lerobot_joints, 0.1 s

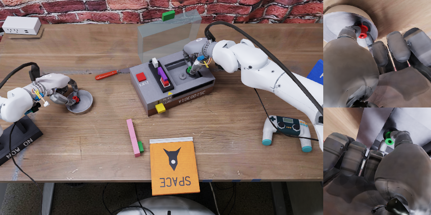R joints 12 -35 -87 -69 -16 -5 19, 707 -87 87, 5 -5 -100, -98 -17 -4, 13, tips -56 -153 231, -54 -173 231, -28 -144 134, -8 -148 132, 10 -153 129. L joints 31 53 34 -65 27 -25 -11, 613 339 21, 2 -18 -98, 100 8 0, 11, tips -63 156 216, -64 177 217, -32 146 134, -10 144 129, 6 152 117. Camera 40 13 880, 53 1 -85, 1 -100 0
{"right_j1.pos": 11.8, "right_j2.pos": -35.0, "right_j3.pos": -87.2, "right_j4.pos": -69.3, "right_j5.pos": -15.7, "right_j6.pos": -4.7, "right_j7.pos": 19.2, "right_grip.pos": 14, "right_thumb_x.pos": -55.7, "right_thumb_y.pos": -152.8, "right_thumb_z.pos": 231.2, "right_index_x.pos": -54.0, "right_index_y.pos": -173.3, "right_index_z.pos": 231.4, "right_middle_x.pos": -28.4, "right_middle_y.pos": -144.5, "right_middle_z.pos": 133.7, "right_ring_x.pos": -8.2, "right_ring_y.pos": -148.1, "right_ring_z.pos": 132.5, "right_little_x.pos": 10.3, "right_little_y.pos": -153.1, "right_little_z.pos": 129.4, "left_j1.pos": 30.8, "left_j2.pos": 53.0, "left_j3.pos": 34.5, "left_j4.pos": -64.7, "left_j5.pos": 26.9, "left_j6.pos": -25.2, "left_j7.pos": -11.0, "left_grip.pos": 12, "left_thumb_x.pos": -62.7, "left_thumb_y.pos": 155.6, "left_thumb_z.pos": 215.6, "left_index_x.pos": -64.0, "left_index_y.pos": 177.3, "left_index_z.pos": 216.9, "left_middle_x.pos": -32.4, "left_middle_y.pos": 145.6, "left_middle_z.pos": 134.4, "left_ring_x.pos": -10.1, "left_ring_y.pos": 143.7, "left_ring_z.pos": 129.1, "left_little_x.pos": 5.8, "left_little_y.pos": 151.5, "left_little_z.pos": 117.1}

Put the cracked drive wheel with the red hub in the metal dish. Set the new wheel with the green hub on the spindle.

{"right_j1.pos": 11.4, "right_j2.pos": -34.7, "right_j3.pos": -87.3, "right_j4.pos": -68.6, "right_j5.pos": -15.8, "right_j6.pos": -4.4, "right_j7.pos": 18.7, "right_grip.pos": 0, "right_thumb_x.pos": -55.7, "right_thumb_y.pos": -152.8, "right_thumb_z.pos": 231.2, "right_index_x.pos": -54.0, "right_index_y.pos": -173.4, "right_index_z.pos": 231.5, "right_middle_x.pos": -28.4, "right_middle_y.pos": -144.4, "right_middle_z.pos": 133.8, "right_ring_x.pos": -8.2, "right_ring_y.pos": -148.1, "right_ring_z.pos": 132.4, "right_little_x.pos": 10.3, "right_little_y.pos": -153.1, "right_little_z.pos": 129.4, "left_j1.pos": 30.8, "left_j2.pos": 52.9, "left_j3.pos": 34.6, "left_j4.pos": -64.8, "left_j5.pos": 27.0, "left_j6.pos": -25.0, "left_j7.pos": -11.3, "left_grip.pos": 0, "left_thumb_x.pos": -63.0, "left_thumb_y.pos": 155.2, "left_thumb_z.pos": 215.8, "left_index_x.pos": -63.8, "left_index_y.pos": 176.9, "left_index_z.pos": 216.8, "left_middle_x.pos": -32.4, "left_middle_y.pos": 145.6, "left_middle_z.pos": 134.4, "left_ring_x.pos": -10.1, "left_ring_y.pos": 143.7, "left_ring_z.pos": 129.0, "left_little_x.pos": 5.8, "left_little_y.pos": 151.5, "left_little_z.pos": 117.1}
